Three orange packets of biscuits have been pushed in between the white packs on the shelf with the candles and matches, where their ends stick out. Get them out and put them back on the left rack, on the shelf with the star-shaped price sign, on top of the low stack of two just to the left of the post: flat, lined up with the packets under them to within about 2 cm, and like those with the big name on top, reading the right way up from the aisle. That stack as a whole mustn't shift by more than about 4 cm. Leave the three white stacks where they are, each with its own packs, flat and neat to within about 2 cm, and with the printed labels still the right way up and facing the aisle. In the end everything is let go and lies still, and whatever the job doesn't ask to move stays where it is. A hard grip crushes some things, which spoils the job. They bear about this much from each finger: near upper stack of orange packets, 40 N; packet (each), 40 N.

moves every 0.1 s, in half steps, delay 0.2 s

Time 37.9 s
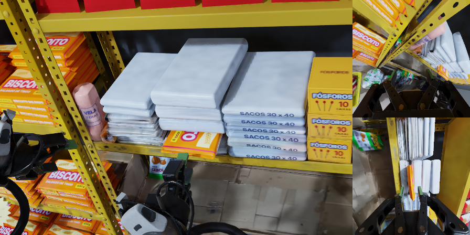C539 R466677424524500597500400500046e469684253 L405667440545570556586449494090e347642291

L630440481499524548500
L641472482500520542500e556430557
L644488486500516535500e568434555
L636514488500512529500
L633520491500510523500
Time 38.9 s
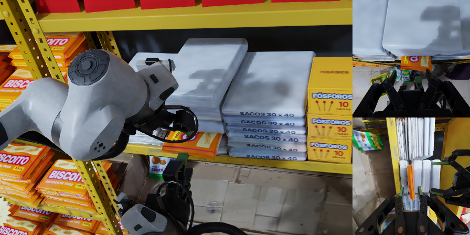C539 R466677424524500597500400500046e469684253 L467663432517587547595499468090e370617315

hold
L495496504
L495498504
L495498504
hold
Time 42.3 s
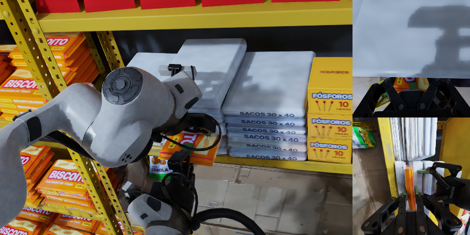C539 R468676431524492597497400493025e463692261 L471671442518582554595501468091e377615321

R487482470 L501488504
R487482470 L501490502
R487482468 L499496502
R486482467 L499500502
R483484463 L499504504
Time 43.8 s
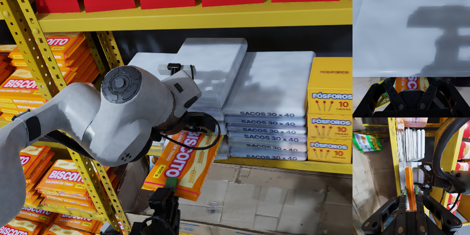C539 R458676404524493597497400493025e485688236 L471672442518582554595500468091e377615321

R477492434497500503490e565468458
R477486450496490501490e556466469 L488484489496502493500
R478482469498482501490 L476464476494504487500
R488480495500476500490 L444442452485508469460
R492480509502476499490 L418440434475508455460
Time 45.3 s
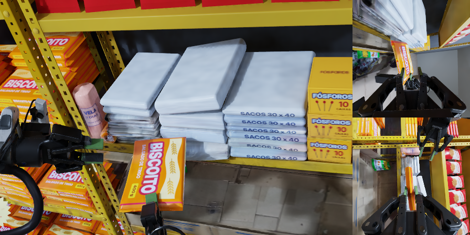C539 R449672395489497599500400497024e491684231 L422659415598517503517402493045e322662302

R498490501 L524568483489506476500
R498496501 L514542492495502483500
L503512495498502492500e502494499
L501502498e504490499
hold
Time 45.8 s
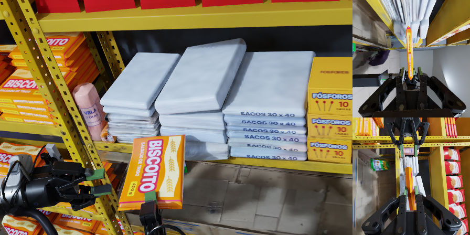C539 R449671395489496599500400496024e491684231 L425672412600500499500400501045e320671298

L499496498
L501496496
L501498496
hold
hold
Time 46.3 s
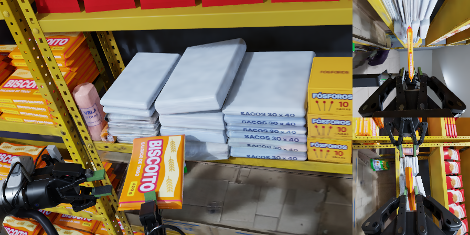C539 R449671395489496599500400496024e491684231 L425672411600500499500400501045e319669300

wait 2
L518500511500508500500
L536500525502516499500
L558500529502518499500
L565498525500512500500
L552500506500504500460
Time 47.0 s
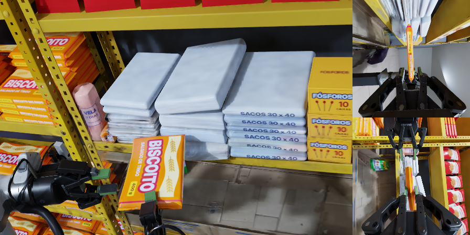C539 R449671395489496599500400496024e491684231 L433671414599499489499400500045e316668309

L534502496500500500460
L516500497501498502460
L509500502501498502469e505486503
L502502501501500502476
L501502502500500500476
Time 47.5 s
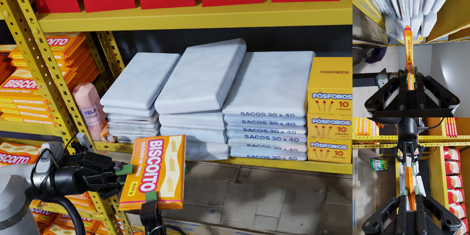C539 R449671395489496599500400496024e491684231 L439671414599499488499400500024e313666319

L501502502501500502476
hold
hold
hold
hold
hold
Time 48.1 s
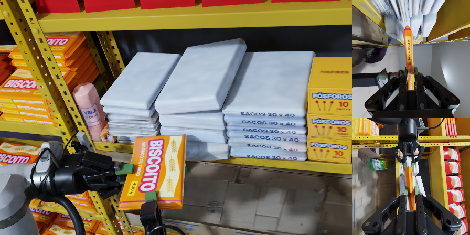C539 R449671395489496599500400496024e491684231 L439671414599500488500400500024e313665319

R500498500500500500522
R500498500500500500522
R500498500500500500522 L478502502500498500490
R504504501500500500514 L453498503499496498490
R528506504496506499505 L403492503499490498490
R548504507494510500500 L375490499499488498490
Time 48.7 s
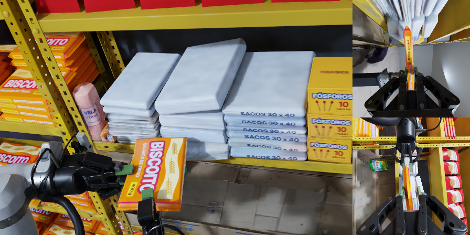C539 R448670395488495599500400495046e492682231 L436673416600501490501400500024e315665314

R571498507487514499500 L357500502499482498490
R583496505485516500500 L360510505499478498490
R588490516479516500460 L367526514499468498490e553508416
R581482522477514500460 L369534515499464498490e558506421
R570468540471510500460 L371546514501460498490
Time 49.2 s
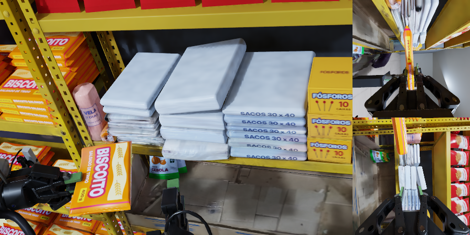C539 R468667398502507600500400507038e500667233 L397677420599501515501400501024e327668291

R558460548469506501467 L373548514501460498490
R549456553465504502476 L374550524501456498490
R546456551465504502486 L377552529501454498490
R541456549465502502495 L384554538500450500490
R544454550465502502500e597410576 L387556543500448500490
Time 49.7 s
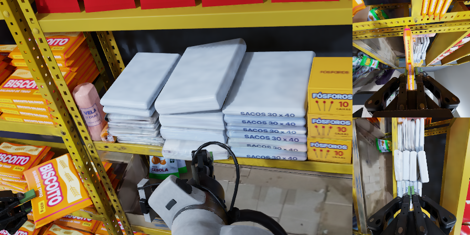C539 R482657410507531595503405531000e514641243 L366690425586501551501400501024e338669278

R544456552465502502500e583424580 L397556548500446500490
R542454552465502502500 L403554553500444500490
R537456548468502503500 L419552565500446500490
R536460544470502503500 L431550578500448500490
R524472533478500502500 L474538589502462499490
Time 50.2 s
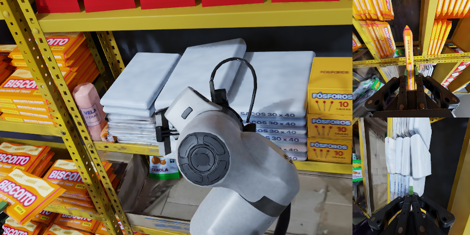C539 R495644423509557582506418557000e531622261 L338707438550505586502400505024e338675277

R513482523484500501500 L504526593502474499490
R500498508492500500500 L518510568501486498490
R496504501 L502506543501488498490
R495506497 L498494513
R497506497 L500492500
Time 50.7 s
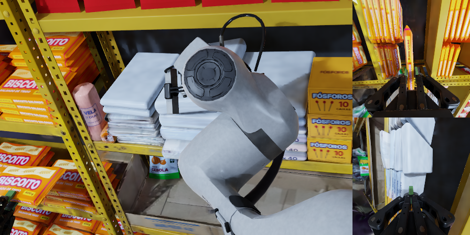C539 R499639428509566574508425566000e534618270 L335716457529507595502400507024e324692287

R498504499 L503492497
R498504499 L501490498
L502490499
L502492499
L502494499
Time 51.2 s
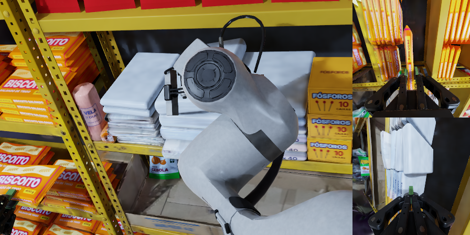C539 R499640428509567574508425566000e534618270 L335715457528506596502400506024e323695288

L500496500
L500496500
hold
hold
hold
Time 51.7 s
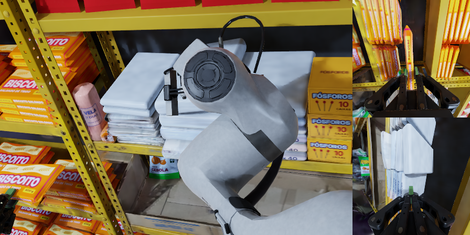C539 R499640428509567574508425566000e534618270 L336714457529505596501400505024e320697292

hold
L515506516498500501490
L530512533
L553522562494502502490
L565530579495502504490
L567532587493500504490
L567532587494500502490
L562536578495500504490
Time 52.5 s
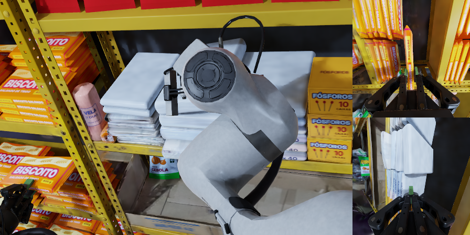C539 R499640428509567574508425566000e534618270 L349719471530509595502400509024e313704307

L556538571
L529548542
L509556516
L486548496494500502514
L492528494492502502508
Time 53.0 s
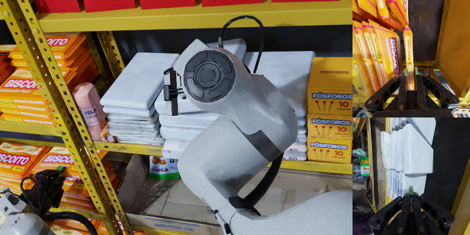C539 R499640428509567574508425566000e534618270 L361731486530512595503401512024e308710331

L502510499481502507509
L505510503474500510500
L503504503482500509500
L501500502495500504500e497454518
L495510497e501502496
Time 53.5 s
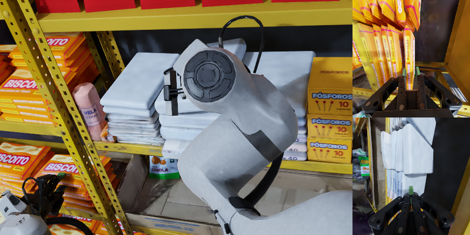C539 R499640428509567574508425566000e534618270 L360734485530527592508404526033e306700334

L497510497
hold
hold
hold
hold
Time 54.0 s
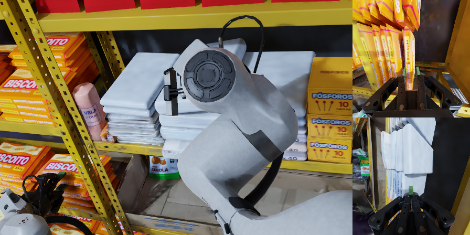C539 R499640428509567574508425566000e534618270 L360735485530526592507403525033e306696335

hold
hold
hold
L493500483
L488498464
L479496435
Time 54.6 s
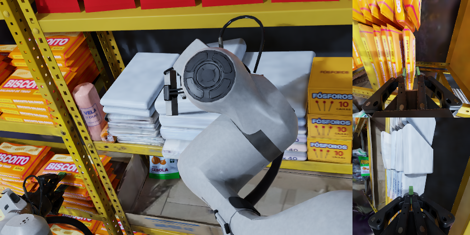C539 R499640428509567574508425566000e534618270 L359736484529526592508404525033e307694330

L476494417
L479474404500508500540
L485450398500516500540
L497408403498528501540
L505386409498534501540
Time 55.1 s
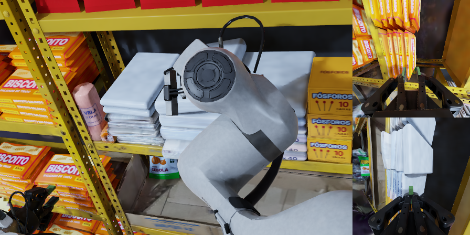C539 R499640428509567574508425566000e534618270 L354730465533526591509403524046e313686310

L527376421498540513535
L542382428499542525525
L566404448497538538515
L570424463497532549505
L580438475499530554500e543454492
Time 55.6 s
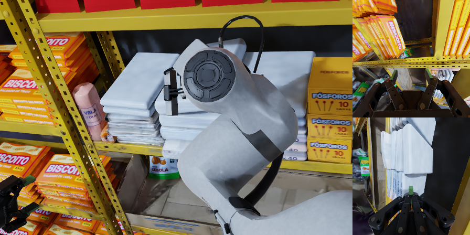C539 R499640428509567574508425566000e534618270 L365699445557539572540410517091e336661285

L580440475501530554500e538464493
L573440473500528552500
L575440472500528552500
L575442472499528554500
L576440474499528554500
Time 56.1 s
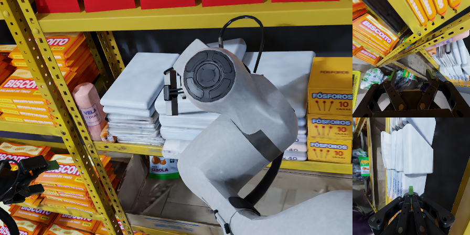C539 R499640428509567574508425566000e534618270 L384685439550563559578437500091e345650284

L591442482499528554500
L605446488501528554500
L621462500499524546500
L621472509498520538500
L599484513500516529500
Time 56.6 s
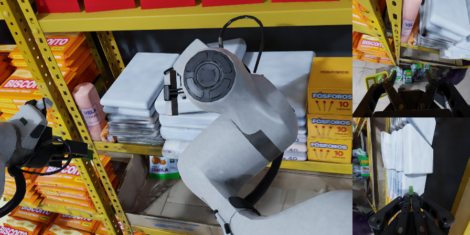C539 R499640428509567574508425566000e534618270 L413672436527583549596484475091e351637293

L582486512500512523500
L549490505500508515500
L534492503499504511500
L511498503
L502500499
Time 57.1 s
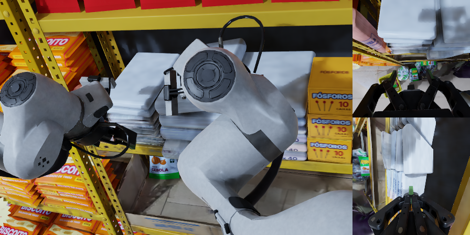C539 R499640428509567574508425566000e534618270 L430669438517587547594500467091e357626304

hold
L497500497
hold
hold
hold
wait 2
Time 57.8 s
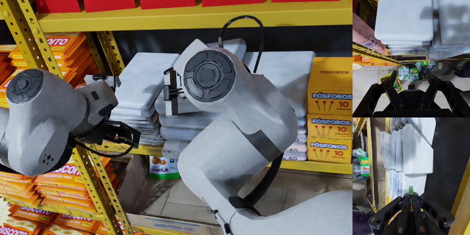C539 R499640428509567574508425566000e534617272 L430669438516587547594500467091e359625305

hold
R506508521 L501512512
R510516543 L505526524
R515522566 L507542540
R517522572 L510544543
R518520570 L508538543
R518520570 L510530541
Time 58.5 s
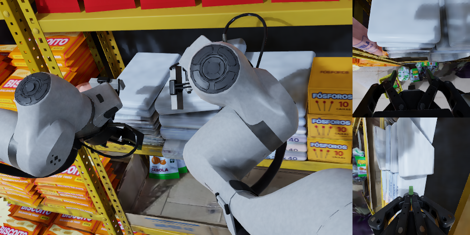C539 R501644439509567574508426567000e533615280 L431676444517587547594500467091e361622309

R508516564 L511516537
R500512558 L511504532
R489506541 L509496523
R483502528 L507498519
R481500514 L509500516
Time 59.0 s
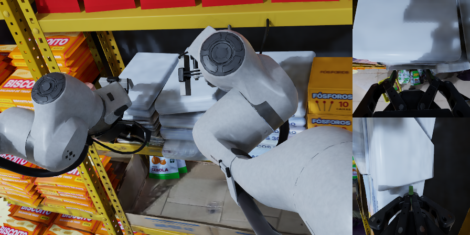C539 R503649455508567574508426567000e531612293 L433680452516587547594500467091e366618316

R484498509 L509500518
R487500506 L508500514
R483500505 L507498508
R488500503 L498494486
R494500502 L492488467
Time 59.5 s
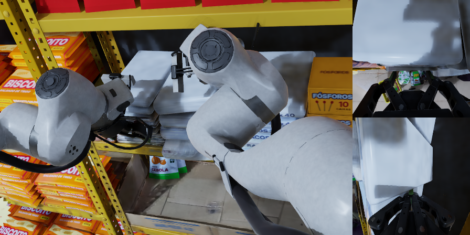C539 R499649457508567574508426566000e530612297 L434680454516587547594500467091e366618317

R509486487 L486482446507504496460
R516476475 L485480442512506492460
R514470440 L494484456523512487460
R502478414 L504486472530518483460
R487490389 L510486478536520479460
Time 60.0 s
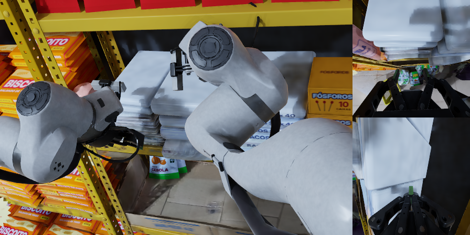C539 R500644450509567574508425566000e531614288 L432675442526579556592498460061e356627305

R480496381 L510488476534518480460
R474514381506500498540 L509484474534518480460
R473528385512502499540 L507484475534518482465
R475562414528504496540 L509484474534520480475
R474584439542504494540 L509484474532520480486
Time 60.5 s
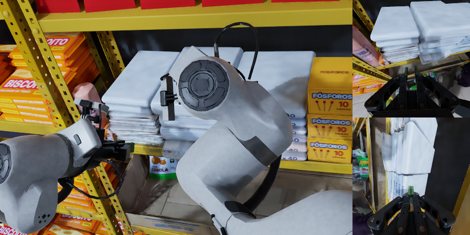C539 R495645423510564576507423564012e530621266 L434671437546555570584498446014e345639296

R477604465548506492535 L509488481525516485500
R482600474548506492527 L508490485519512488500
R473588485548508492518 L505494494509506495500
R463590488548508492509 L501498498
R437576514541512492500
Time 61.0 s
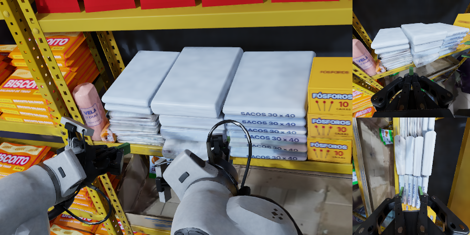C539 R488668413516530594505405530056e507643247 L435668433560534572577500436000e334648297

R416560533535514492500
R405534546524514495500
R422518546516512497500
R451506533508508500500
R467506522506506500500 Le490504509
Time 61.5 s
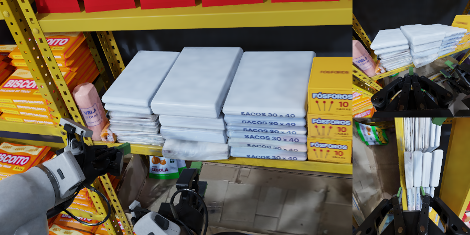C539 R468683422529502596500400502057e473676249 L435668433560535572577500436000e332649298

R487500506 Le490504509
R495498497
R503496495
R501496496
R499498496
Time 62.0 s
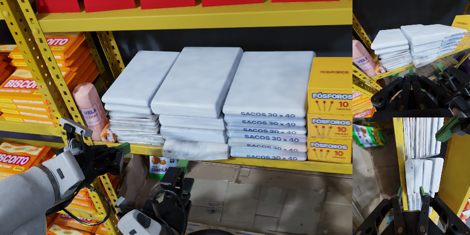C539 R465684424531500595500400500057e470679253 L435668433560535572577500436000e331649299

hold
hold
hold
hold
hold
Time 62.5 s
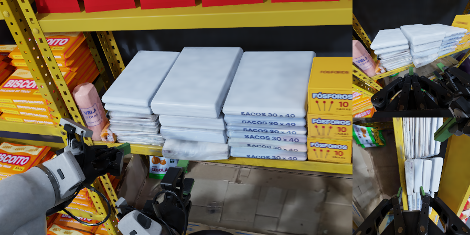C539 R465683423531500595500400500057e470679253 L435668433560535572577500436000e331649299

R501500518
R500502535500504500500
R501504554
R497506561500506500500
R503504553
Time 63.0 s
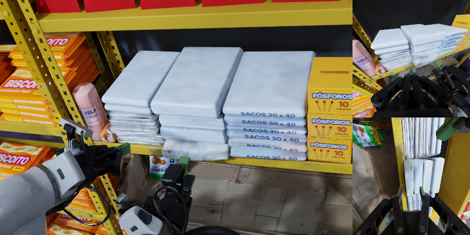C539 R466684430533500595500400500057e466679258 L435668433560535572577500436000e331649299

R506502544
R508502533500500500460
R508502529500500500460
R501502516500500500460 Le488506510
R500502506500500500460 Le487506512
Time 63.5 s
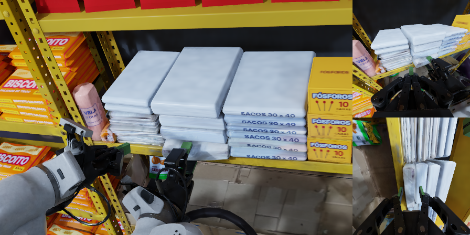C539 R468684440534500594500400500039e461680268 L435668433560535572577500436000e331649299

R498502501500500500466
R498502499500500500466
R494502487500500500466
R491502476
R486502465e519484465
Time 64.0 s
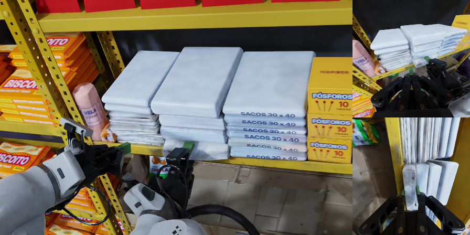C539 R468684440534500594500400500035e461680268 L435668433560535572577500436000e329650301

R485502461e522480460 Le485510513
R488500466 Le483510513
R492500473
R496498485
R498498492
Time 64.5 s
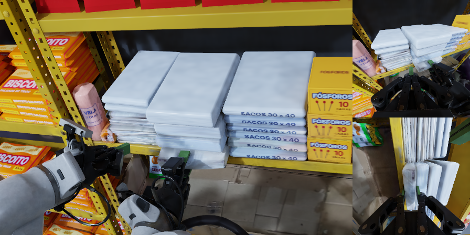C539 R465684432534500594500400500035e464678262 L435668433560535572577500436000e328651301

R498498499500500500517
R498498501500500500517
R498498501500500500517
R500498500500500500510 Le485510513
R495500483 Le483512513
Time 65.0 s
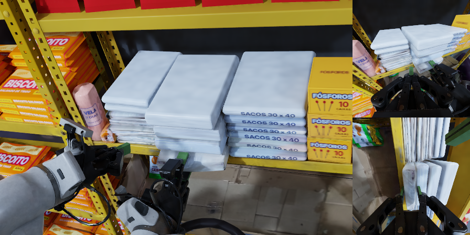C539 R465684432533500594500400500050e466677260 L435668433560535572577500436000e328652302

R489500463
R492498444496498501460
R503496439494498502460
R539488455487492504460
R566482470482486503462 Le485512513
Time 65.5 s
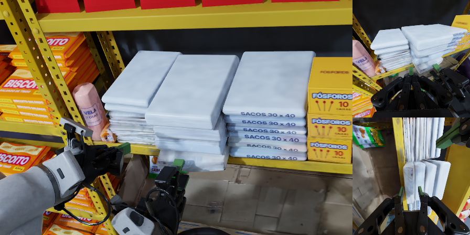C539 R464683421532502595500400502034e472672253 L435668433560535572577500436000e325653303

R581480477476480505471 Le483514513
R578480473478480504480
R571480478478482504489 L509508510
R574482483478482504500 L516518518
R562486520480484504500 L522522525
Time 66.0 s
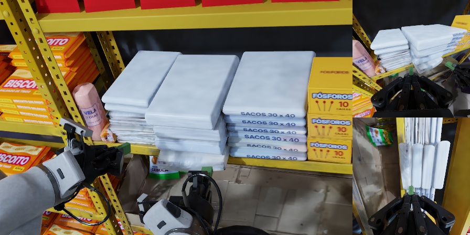C539 R481678415518518597502402518000e483657249 L435668433560535572577500436000e329650305

R551490548485486504500 L524520524e614374527
R531494556492492502500 L521520523
R519494544494494502500 L517526524e671396517
R500498515 L519526522e636422531
Re501498502 L525516520
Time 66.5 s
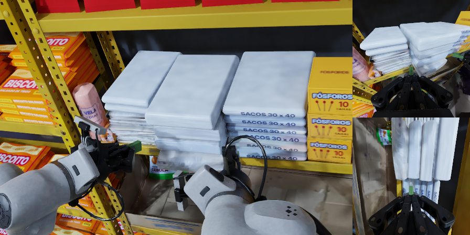C539 R493676424508531595503405531000e488641259 L441675440560535572577500436000e352627309

Re493506498 L512504507
L503502497
hold
hold
L501502496
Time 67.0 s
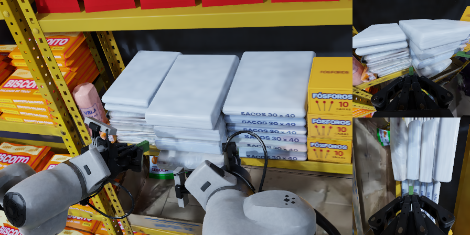C539 R493676424507531595503405531000e487640261 L443676442560534572577500436000e366619313

L501502496
hold
hold
hold
hold
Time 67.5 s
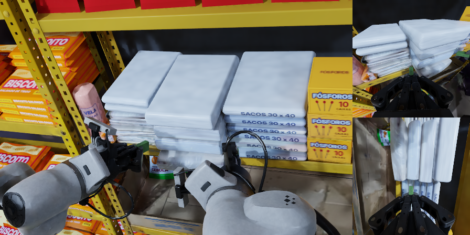C539 R493676424507531595503405531000e487640262 L443677442560535572577500436000e366619314

hold
R499500513 L509500508499502498500
R496500524 L515500516500506500500
R497500532 L519500524500508500500
R494500531 L517498524500508500500
R489500518 L515498510e482498526
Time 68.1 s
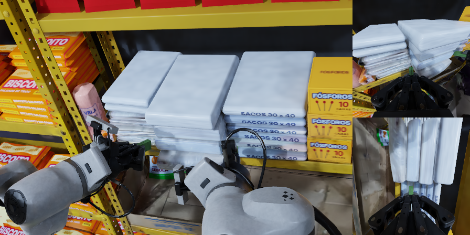C539 R493676428507531595503405531000e485639265 L446677444562535570575500434000e366618317

R482500509 L518498499e479504508
R484498503 L515500494
R490500503 L507500496
R494498502 L506498498
R494496502 L506496498
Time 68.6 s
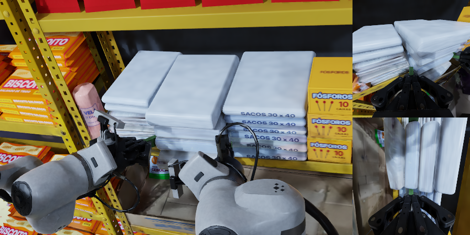C539 R490676431508531595503405531000e483639268 L449677445563535569574500433000e363618321

R493492496 L505494494e478508496
R491492490 L503492489e469512488
R489492482 L499492482
R486494479 L498494478
R486498479 L498500480
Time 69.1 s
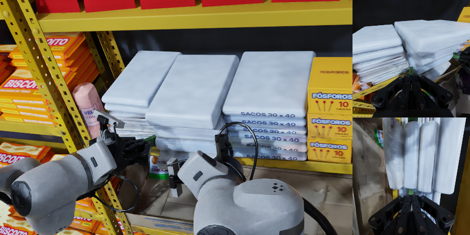C539 R490675429508531595503405531000e485639266 L448675443563535569574500433000e360619319

R488500479 L500502479
R489502484 L501504483
R490502488 L502506487
R494504493 L504506493
R494504495 L503506497
